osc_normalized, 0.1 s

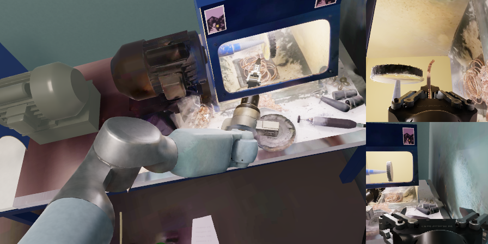R 422 -204 182, 95 15 -27, 16 -99 2, 104. L 743 85 87, 100 -8 6, 6 4 -100, 8. Camera 122 37 740, 48 30 -82, 22 -95 -22

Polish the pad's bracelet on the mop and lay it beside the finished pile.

[0.000, 0.000, 0.000, 0.000, 0.000, 0.000, -1.00, -0.032, 0.040, -0.003, -0.056, 0.014, -0.028, 1.00]
